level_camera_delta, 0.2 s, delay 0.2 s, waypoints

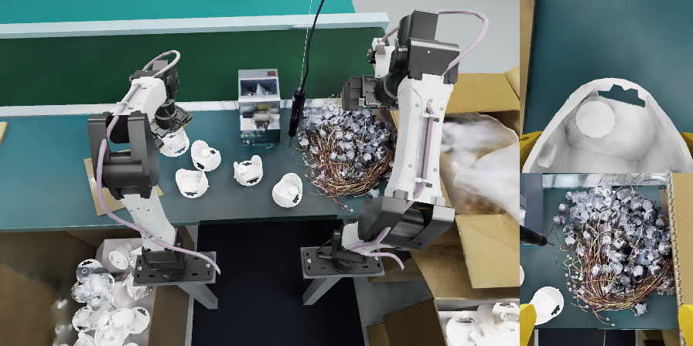R 248 543 489, -2 88 48, 100 1 3, 94. L -271 757 554, -18 98 12, 61 1 80, 83. Camera 865, -1 87 49, 100 1 0

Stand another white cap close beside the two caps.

R500500500 L503561465502458503493
